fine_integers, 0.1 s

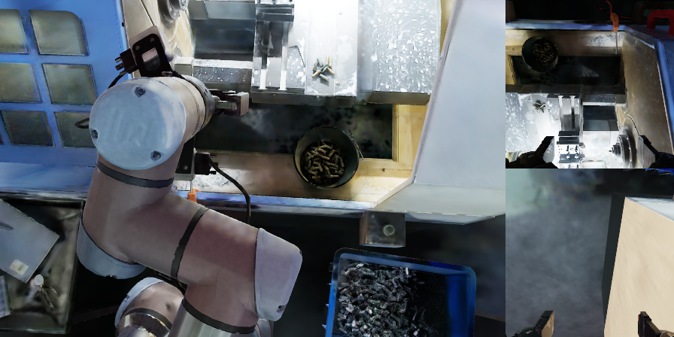R 376 -438 735, 48 0 -88, -2 100 -1, 87. L 396 435 729, 46 0 -89, 0 100 0, 88. Camera 146 307 1351, 22 6 -97, 7 -100 -5
37622,-43846,73510,-295,26399,-43,8724,39568,43465,72852,49,26676,55,8760

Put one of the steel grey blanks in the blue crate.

37622,-43846,73510,-295,26399,-43,8724,47097,38609,69255,130,27737,-199,8760
